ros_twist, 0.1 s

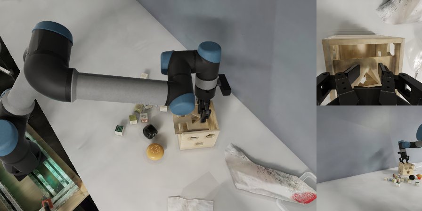R 575 -467 148, -18 -19 -97, -64 -72 26, 36. Camera 56 -717 1089, 39 36 -85, 68 -73 0

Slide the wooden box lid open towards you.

twist: {linear: {x: -0.031, y: 0.028, z: 0.000}, angular: {x: 0.00, y: 0.00, z: 0.00}}
gripper: {position: 0.036}
